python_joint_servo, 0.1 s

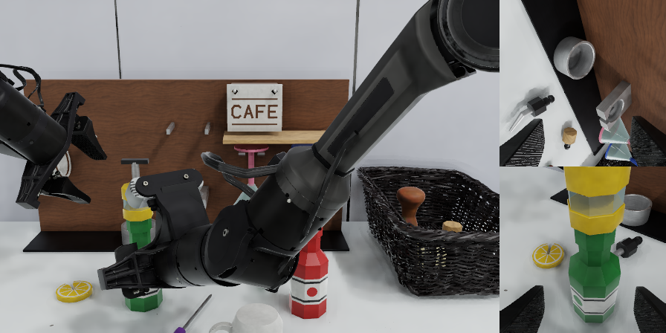R joints 58 132 -73 41 -34 -27, 370 136 77, 75 52 -42, 56 -83 -2, 67. L joints 3 111 -73 -61 32 -14, 495 240 146, 59 -41 -69, 68 -22 70, 61. Camera -185 29 355, 96 -2 -28, -2 -100 0
right.servo_j([1.011, 2.301, -1.283, 0.720, -0.602, -0.477])
right.gripper.move(0.067)
left.servo_j([0.057, 1.942, -1.282, -1.063, 0.557, -0.250])
left.gripper.move(0.061)

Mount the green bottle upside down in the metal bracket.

right.servo_j([0.993, 2.362, -1.390, 0.766, -0.559, -0.545])
right.gripper.move(0.068)
left.gripper.move(0.062)
